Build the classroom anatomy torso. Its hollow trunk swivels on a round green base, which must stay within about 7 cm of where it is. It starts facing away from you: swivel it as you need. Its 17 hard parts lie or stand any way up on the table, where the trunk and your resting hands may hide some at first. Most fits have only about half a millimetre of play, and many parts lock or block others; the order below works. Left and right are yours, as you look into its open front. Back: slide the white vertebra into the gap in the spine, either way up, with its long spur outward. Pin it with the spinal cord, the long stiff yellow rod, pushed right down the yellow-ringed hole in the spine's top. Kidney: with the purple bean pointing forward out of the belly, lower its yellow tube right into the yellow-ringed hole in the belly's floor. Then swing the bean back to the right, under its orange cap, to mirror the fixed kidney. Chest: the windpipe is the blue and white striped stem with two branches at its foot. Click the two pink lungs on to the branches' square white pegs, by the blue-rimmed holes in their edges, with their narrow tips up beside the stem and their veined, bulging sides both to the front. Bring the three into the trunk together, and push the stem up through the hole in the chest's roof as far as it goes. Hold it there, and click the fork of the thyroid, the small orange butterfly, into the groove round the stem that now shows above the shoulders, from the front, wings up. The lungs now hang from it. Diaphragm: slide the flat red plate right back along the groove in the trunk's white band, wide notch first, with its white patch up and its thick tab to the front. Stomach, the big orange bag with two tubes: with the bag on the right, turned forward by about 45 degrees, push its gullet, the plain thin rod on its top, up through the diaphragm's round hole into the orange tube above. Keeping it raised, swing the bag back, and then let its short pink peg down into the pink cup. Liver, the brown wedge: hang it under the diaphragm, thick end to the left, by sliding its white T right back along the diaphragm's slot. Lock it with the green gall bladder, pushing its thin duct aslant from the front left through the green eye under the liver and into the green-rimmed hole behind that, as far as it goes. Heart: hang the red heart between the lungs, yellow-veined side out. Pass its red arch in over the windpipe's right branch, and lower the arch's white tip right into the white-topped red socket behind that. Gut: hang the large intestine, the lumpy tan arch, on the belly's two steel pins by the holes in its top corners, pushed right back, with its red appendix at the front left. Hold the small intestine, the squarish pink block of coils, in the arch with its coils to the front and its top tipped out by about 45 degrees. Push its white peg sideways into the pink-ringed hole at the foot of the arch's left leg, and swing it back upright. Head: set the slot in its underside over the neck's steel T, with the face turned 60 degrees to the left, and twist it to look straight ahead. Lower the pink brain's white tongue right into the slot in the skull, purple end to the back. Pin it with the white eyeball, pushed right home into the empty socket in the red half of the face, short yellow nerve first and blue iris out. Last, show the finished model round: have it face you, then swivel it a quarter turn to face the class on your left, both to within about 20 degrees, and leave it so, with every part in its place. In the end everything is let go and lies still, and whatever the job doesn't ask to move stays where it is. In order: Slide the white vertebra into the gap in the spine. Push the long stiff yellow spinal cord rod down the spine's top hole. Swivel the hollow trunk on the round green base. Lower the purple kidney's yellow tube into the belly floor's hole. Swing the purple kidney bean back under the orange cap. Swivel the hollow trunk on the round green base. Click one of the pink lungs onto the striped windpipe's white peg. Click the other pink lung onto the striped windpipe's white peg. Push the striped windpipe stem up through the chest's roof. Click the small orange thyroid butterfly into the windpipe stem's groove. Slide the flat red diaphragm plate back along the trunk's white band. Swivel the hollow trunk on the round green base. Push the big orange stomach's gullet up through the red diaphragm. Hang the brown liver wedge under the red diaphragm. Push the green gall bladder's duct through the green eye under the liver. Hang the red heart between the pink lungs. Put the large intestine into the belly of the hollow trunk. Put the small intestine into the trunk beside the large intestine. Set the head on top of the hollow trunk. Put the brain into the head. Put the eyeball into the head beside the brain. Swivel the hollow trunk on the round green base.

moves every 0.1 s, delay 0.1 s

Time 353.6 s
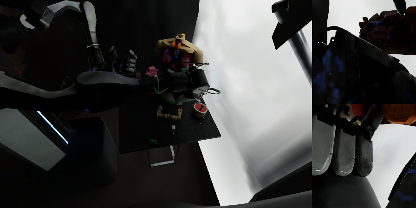C549 R526617391546501589502400501042 L462595410513401500598513488052

R495499491
R495498491
R496495495
R495494497503499500500
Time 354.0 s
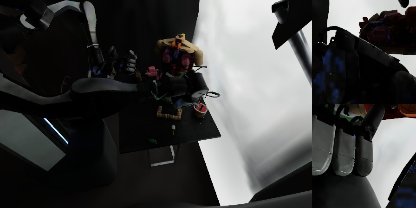C549 R524619386545504589502400503042 L462595410513401500598513488052

R497494497
R497494498
R496494498
R496494498
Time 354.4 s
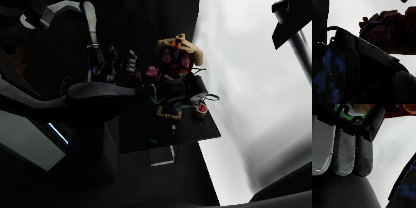C549 R523619384545503589502400503042 L462595410513401500598513488052

R498494500
R500495503
R500495505
R500495506
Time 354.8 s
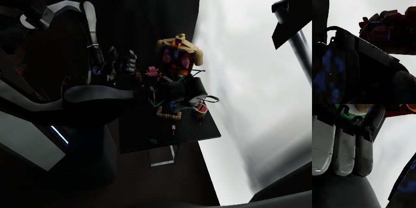C549 R522619382545503589502400502042 L462595410513401500598513488052

R500495506
R500495505
R500496505
R500497504
R500498502
hold
